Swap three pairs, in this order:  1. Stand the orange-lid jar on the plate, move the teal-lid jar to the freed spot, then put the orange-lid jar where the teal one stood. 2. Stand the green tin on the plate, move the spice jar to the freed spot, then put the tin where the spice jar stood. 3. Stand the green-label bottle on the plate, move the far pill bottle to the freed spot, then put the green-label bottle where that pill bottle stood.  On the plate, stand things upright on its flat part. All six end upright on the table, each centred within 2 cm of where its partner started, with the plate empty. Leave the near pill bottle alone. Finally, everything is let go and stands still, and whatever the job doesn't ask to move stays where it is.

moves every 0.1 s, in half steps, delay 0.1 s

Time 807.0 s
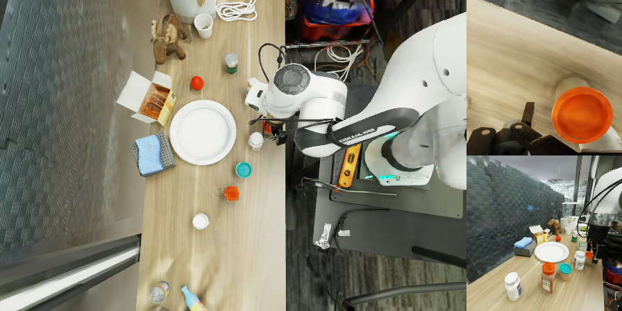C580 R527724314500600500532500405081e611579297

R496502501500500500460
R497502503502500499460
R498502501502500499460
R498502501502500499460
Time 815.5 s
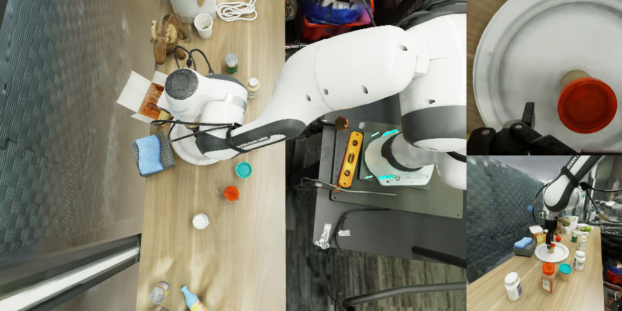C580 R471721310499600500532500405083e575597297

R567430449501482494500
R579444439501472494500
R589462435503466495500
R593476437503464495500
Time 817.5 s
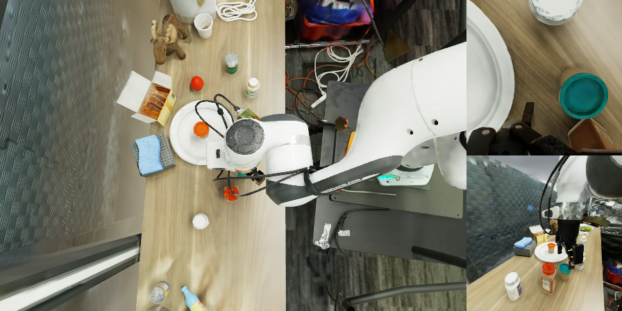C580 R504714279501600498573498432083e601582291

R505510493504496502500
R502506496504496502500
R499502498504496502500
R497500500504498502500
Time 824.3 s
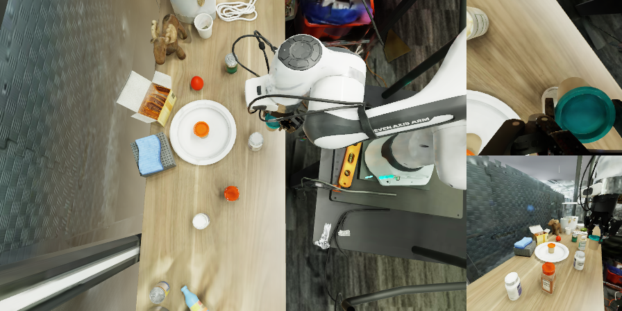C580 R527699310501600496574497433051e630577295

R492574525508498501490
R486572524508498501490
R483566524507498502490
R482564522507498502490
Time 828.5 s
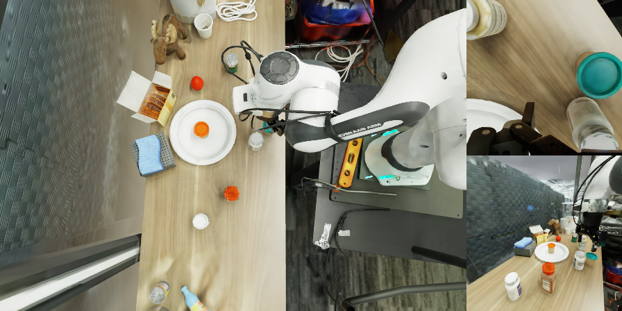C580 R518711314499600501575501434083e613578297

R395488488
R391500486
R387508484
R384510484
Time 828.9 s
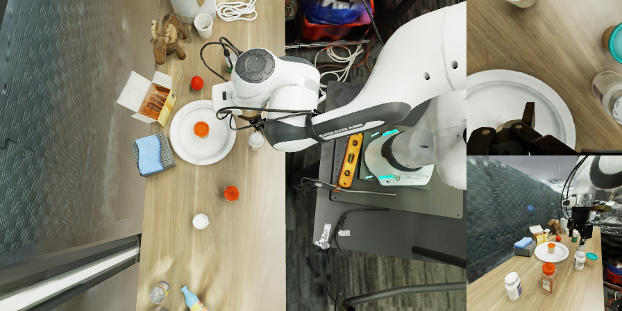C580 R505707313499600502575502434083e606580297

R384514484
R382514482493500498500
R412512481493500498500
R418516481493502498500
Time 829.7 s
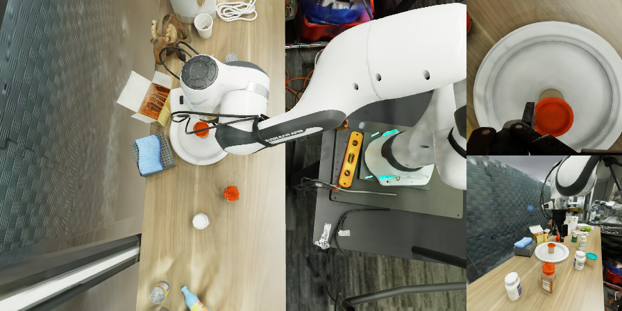C580 R483709313500600503575502434083e587588297

R459520482493500501500
R465522482493500501500
R468520482493502501500
R469518481493502501500
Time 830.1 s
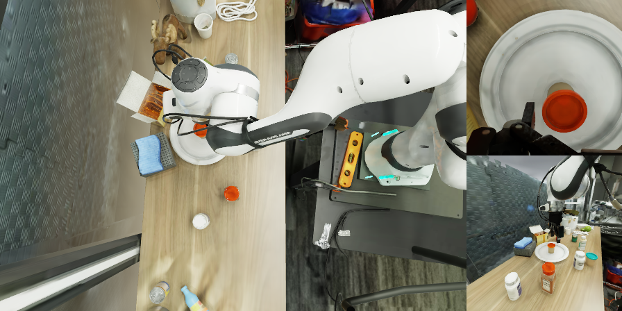C580 R478712312500600503575502434083e583591297

R469518481493502501500
R469518481493502501500
R469518481493500501500
R473512483493500501500
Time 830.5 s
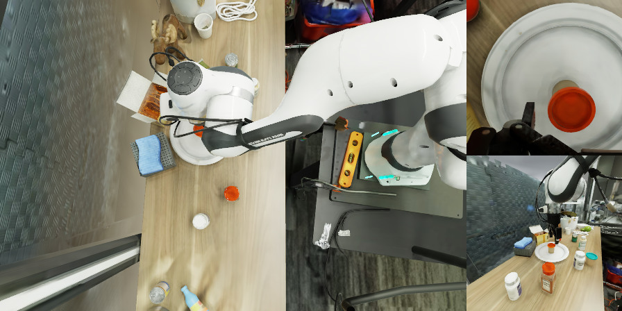C580 R475714312501600503575502434083e580593297

R479508484491502502500
R482504484491502502500
R486502483491502502500
R487502484493500501500
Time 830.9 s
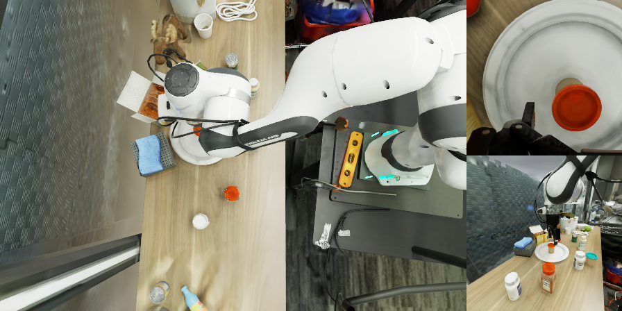C580 R474715312501600503575502434083e578594297

R487502484493500501500
R490502488493500501500
R494502492
R496502498
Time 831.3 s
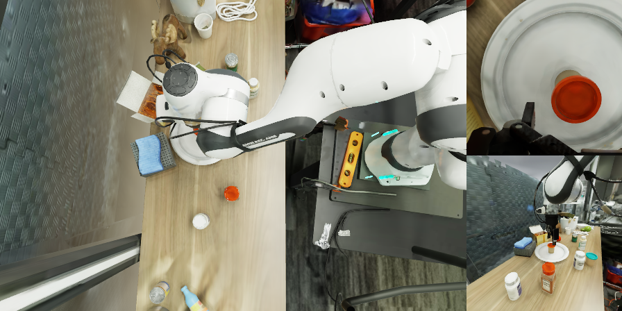C580 R473715310500600501574501433083e578594297

hold
hold
hold
hold
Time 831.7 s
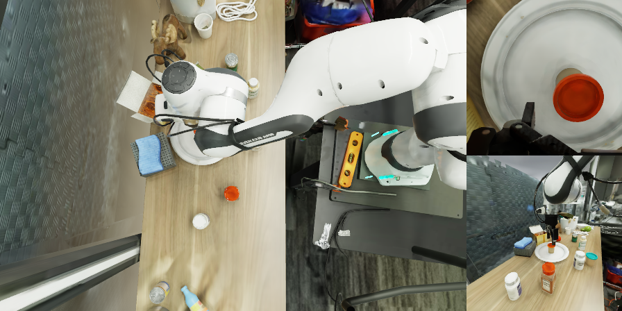C580 R472716310500600500575500434083e577595297

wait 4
R503518500
R503536500
R503548500
R500554500
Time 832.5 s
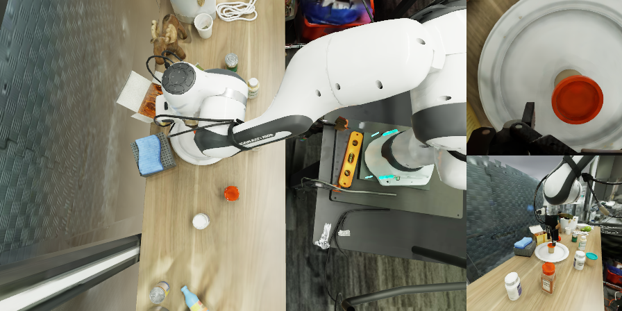C580 R473717310501600499575499434083e576595297

R496540501
R493526501
R491512502502500506500
R491504502501500507500
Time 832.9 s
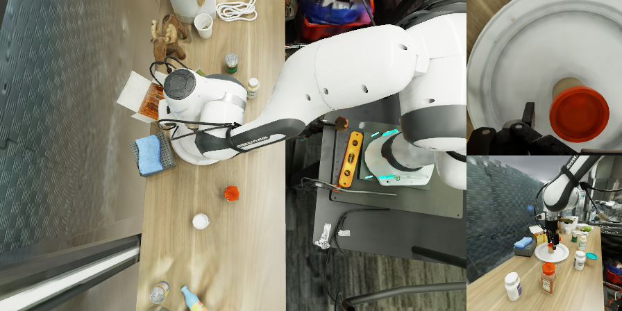C580 R474723310503600499575497434083e574597297

R491500502501500507500
R493502501501500507500
R497502500501500504460
R503504500500500503460
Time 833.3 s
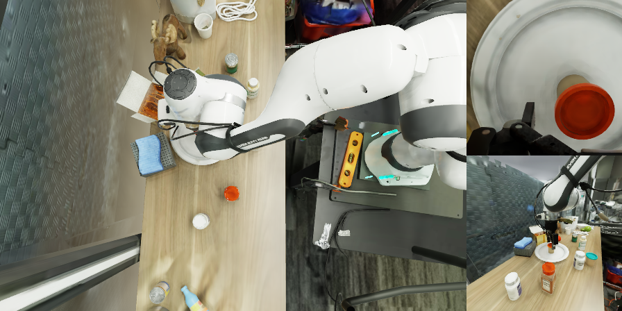C580 R472723310501600500575499434081e574597297

R506504501501500502460
R506502501500500500460
R504500499500500500460
R503498500500500500460
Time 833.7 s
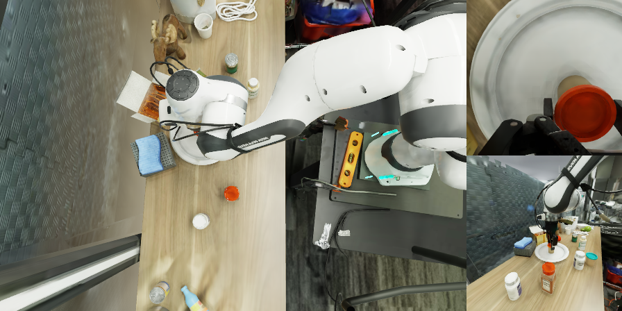C580 R472724310500600500575500434053e574597297

R503486500500500500460
R503474500500500500460
R503452500500500500460
R503430500
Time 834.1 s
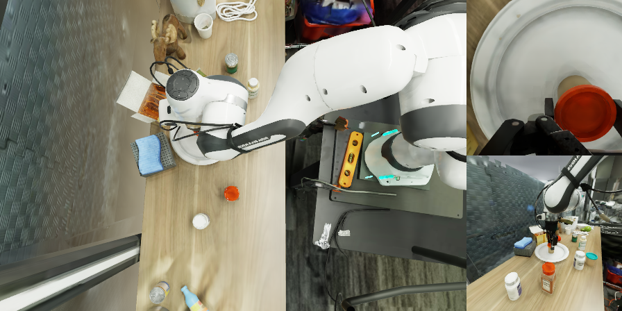C580 R472723310500600500575500434052e574597297

R506438501
R510452500
R513470500
R513484500
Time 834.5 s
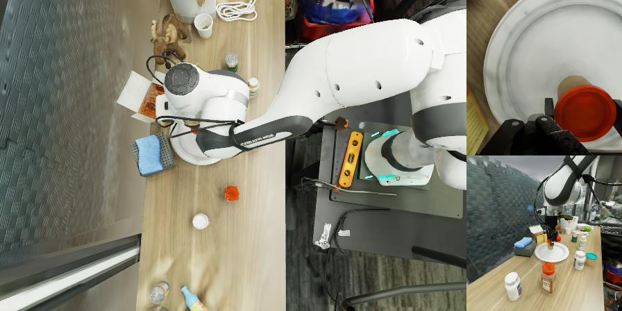C580 R471717310497600500575502434052e577595297

R513488500501500494490
R510488500
R506488501
R501492502
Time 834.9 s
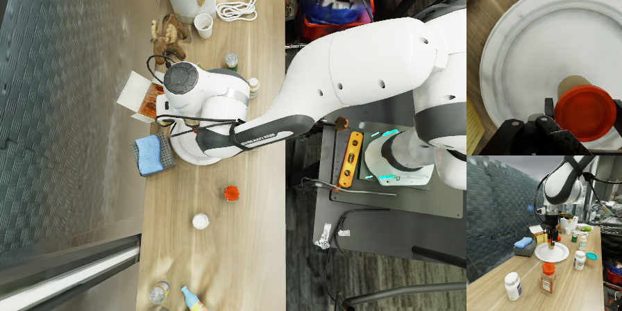C580 R473716310500600499575500434052e577594297

R500496503
hold
hold
hold
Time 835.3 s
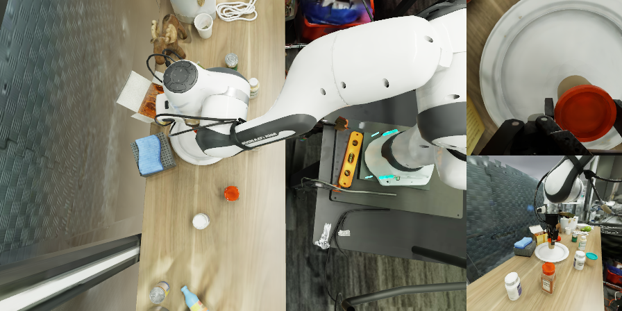C580 R473715310500600499575500434052e578594297

hold
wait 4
R507484492
R513464484
R535458464
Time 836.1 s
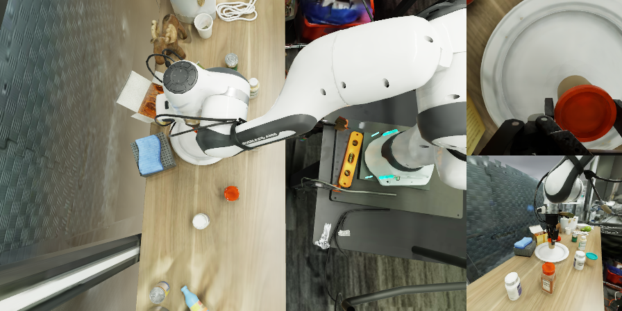C580 R473714310500600500575500434052e579594297

R554456446
R573468431
R585482424
R589494425
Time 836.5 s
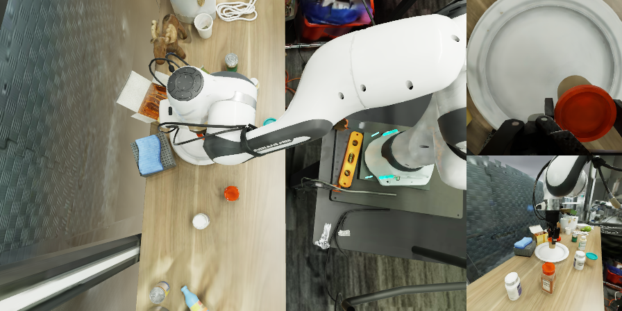C580 R478710303501600500575499434052e584590295

R587502427
R583508430
R580510433
R578514434501500507490
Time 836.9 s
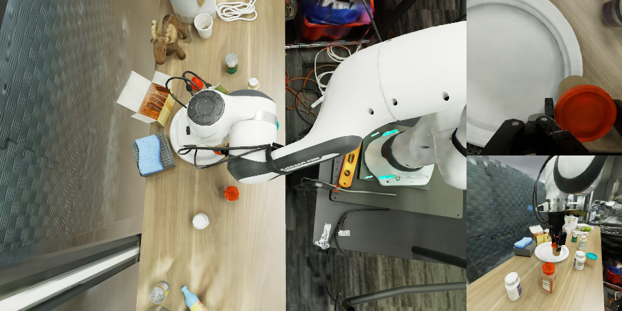C580 R490711292503600500575498434052e591586293

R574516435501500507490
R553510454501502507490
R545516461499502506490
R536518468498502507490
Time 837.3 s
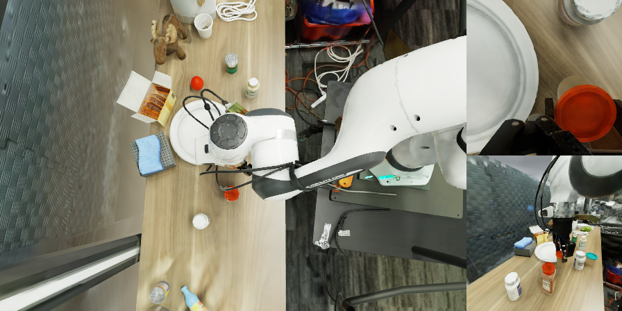C580 R499714283503600500575498434050e596583291

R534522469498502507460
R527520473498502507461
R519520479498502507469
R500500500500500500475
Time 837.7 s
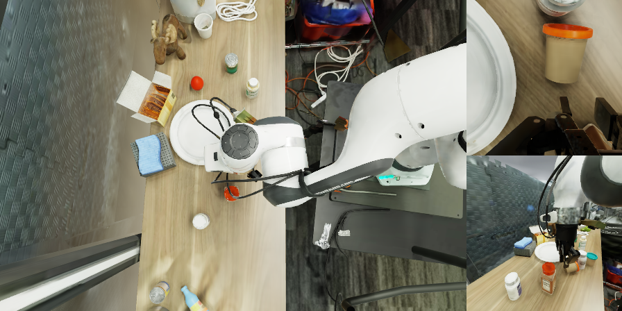C580 R504718280503600500575498434021e597583290

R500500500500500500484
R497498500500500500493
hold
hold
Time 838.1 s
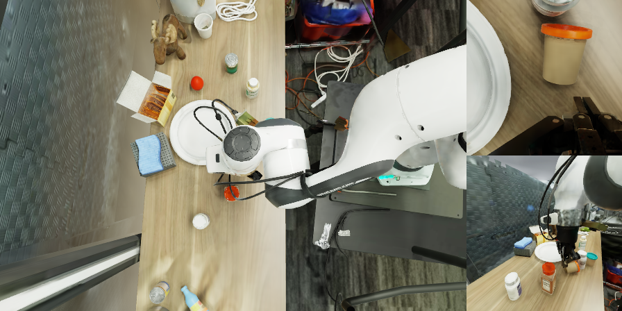C580 R505718279503600500575498434000e597583290

R506484513505502496540
R513470526509504492540
R522468544516506487540
R526470551520508486540
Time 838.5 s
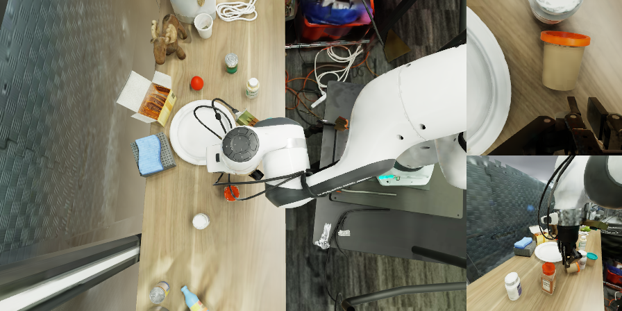C580 R506718281506600503575498434016e598583290

R526478551518508488540
R518486535514508491540
R514496527509506492540
R512500524508506494537
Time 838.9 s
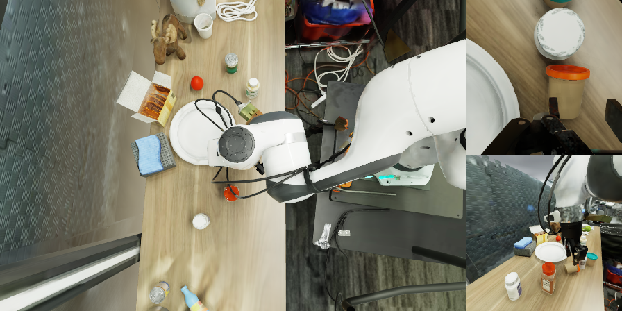C580 R510715288512599512573499431048e600582291

R510502522508504494529
R508504519506504495520
R507506518506504495512
R505508516506504495500
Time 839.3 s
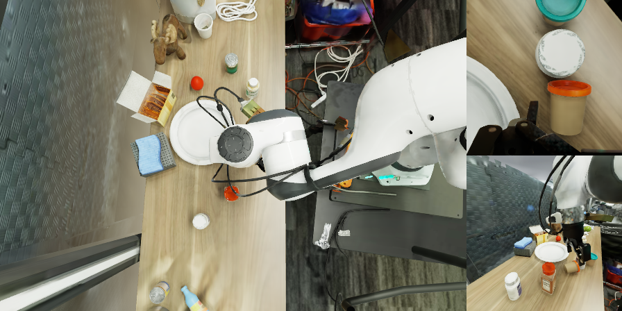C580 R512715291516598515572499430079e600582291

R505510516506504495500
R503510513506502495500
R499510508
R497508505
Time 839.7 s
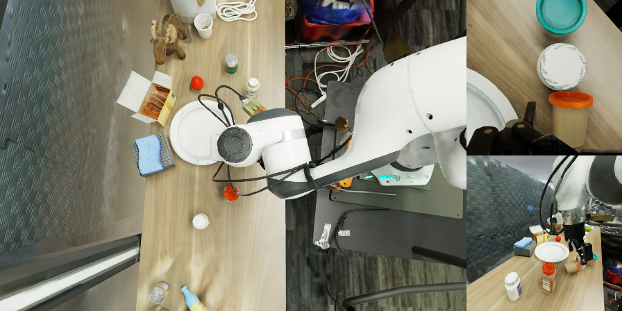C580 R514716294518597518571500429081e599582291

R496508501
R493506501
R493506501
R494506499
R494506499
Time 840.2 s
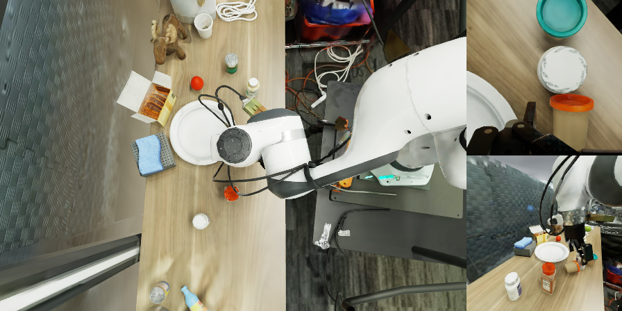C580 R514716294518597518571500429081e599582291

R494504499
R496502498
hold
hold
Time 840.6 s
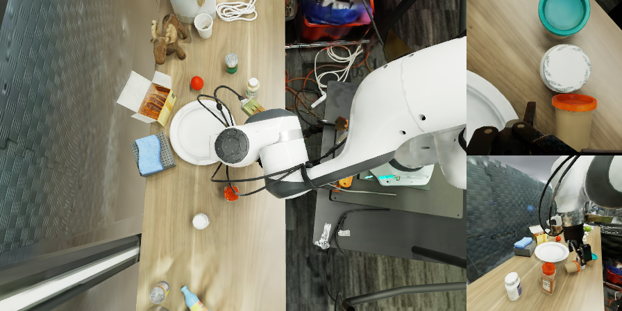C580 R514717294519596519570500429081e598583291

hold
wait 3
R503516500
R504534499498502501500
R504550499
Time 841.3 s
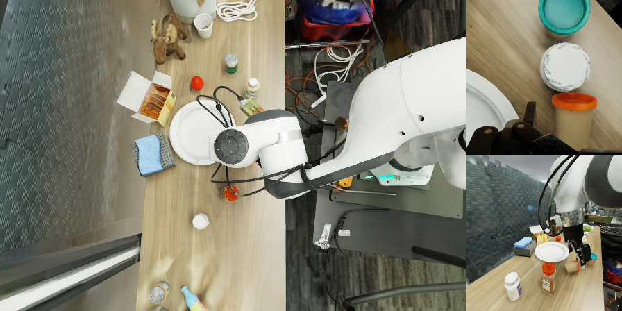C580 R514717294519596519570500429081e597583291

R502562499
R499568498
R499570498
R499552498
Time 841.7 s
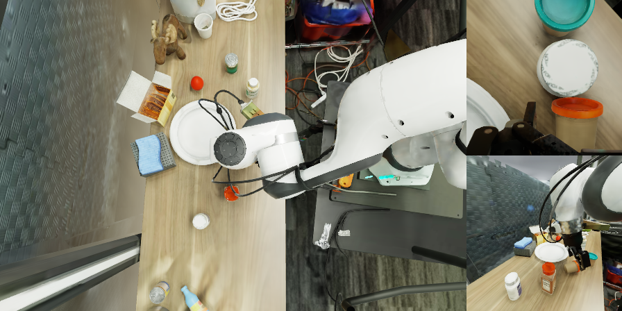C580 R514723294521596519570499428081e593585291

R499534498497500505500
R499516498498500507500
R497506500498500507500
R499504498498498507500
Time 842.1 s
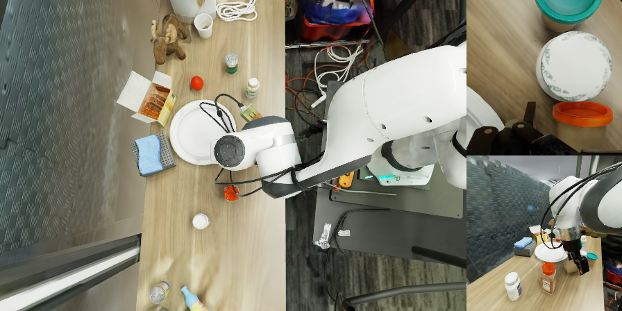C580 R514729294521596519570499428081e589587290

R499504498498498507500
R502504499498498504460
R506502501500500503460
R504500502498500501460
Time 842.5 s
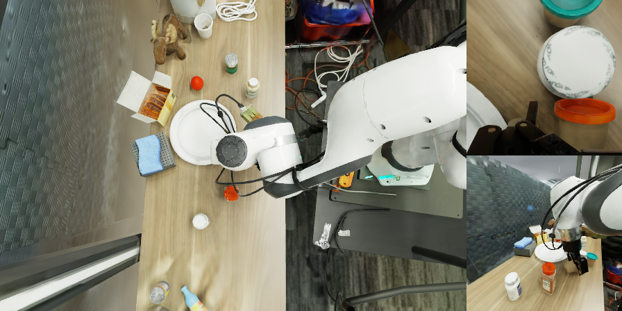C580 R514730294519597518570500429073e589587290

R504498502498500501460
R501496502500500500460
R501494502500500500460
R501494502500500500460
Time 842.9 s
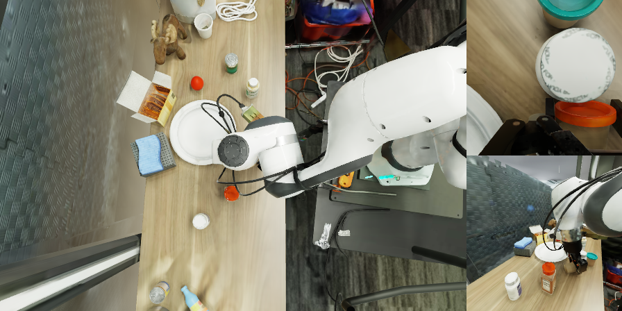C580 R514730294518597518570500429050e589587291

R500494500500500500460
R500486500500500500460
R502476499
R502456499
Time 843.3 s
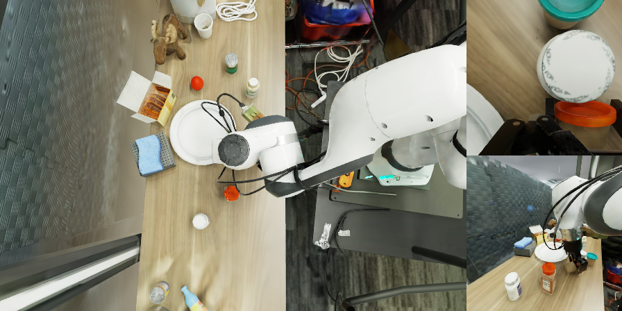C580 R514730294518597518570500428050e590586291

R504436499
R507444499
R509460498
R509480495
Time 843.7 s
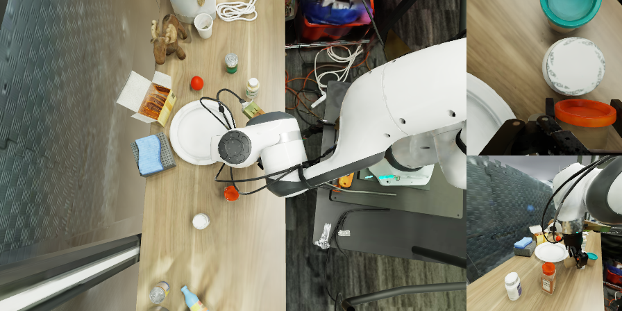C580 R513724295516597518569502428050e594584291

R511494494498498494490
R508502494498498494490
R505502493
R501502494
